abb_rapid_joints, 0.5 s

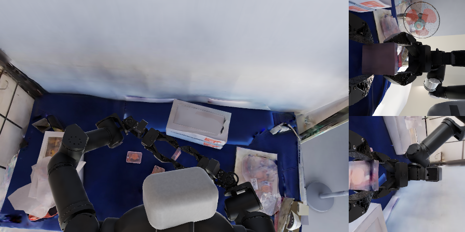R joints 29 -22 11 -140 -1 24 40, 312 4 202, 48 83 -29, 86 -50 0, 56. L joints 109 144 59 -69 69 -44 -67, 313 6 165, -49 -85 -17, -87 50 0, 55. Camera 66 7 1240, 38 1 -93, 5 -100 1
T_ROB_R: MoveAbsJ [29.0,-22.0,11.5,-139.9,-1.3,23.8,39.7], vmax, fine, tool0;
T_ROB_R: g_MoveTo 55.6;
T_ROB_L: MoveAbsJ [109.4,143.8,59.5,-69.4,68.9,-44.0,-67.0], vmax, fine, tool0;
T_ROB_L: g_MoveTo 55.2;

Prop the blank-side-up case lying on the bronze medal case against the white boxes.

T_ROB_R: MoveAbsJ [29.0,-22.0,11.5,-139.9,-1.3,23.8,39.9], vmax, fine, tool0;
T_ROB_R: g_MoveTo 14.1;
T_ROB_L: MoveAbsJ [109.4,143.9,59.5,-69.2,69.1,-44.0,-67.2], vmax, fine, tool0;
T_ROB_L: g_MoveTo 78.5;
